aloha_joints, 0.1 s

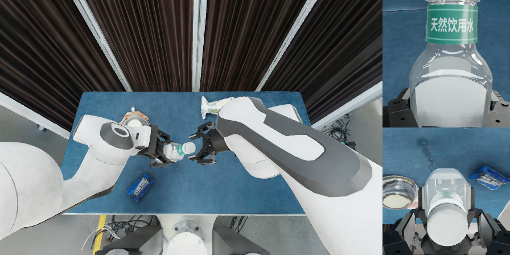R joints 28 -8 -12 -147 64 132 11, 412 -13 219, 0 71 -71, -100 0 0, 61. L joints 27 4 -36 -148 -69 134 94, 411 61 137, 0 -71 -71, -100 0 1, 56. Camera 233 -11 794, 40 1 -92, 3 -100 1
[0.475, 0.075, -0.633, -2.578, -1.200, 2.343, 1.634, 0.66, 0.480, -0.132, -0.212, -2.573, 1.119, 2.311, 0.197, 0.72]

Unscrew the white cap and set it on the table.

[0.475, 0.075, -0.633, -2.578, -1.200, 2.343, 1.634, 0.19, 0.480, -0.132, -0.212, -2.573, 1.119, 2.312, 0.197, 0.68]
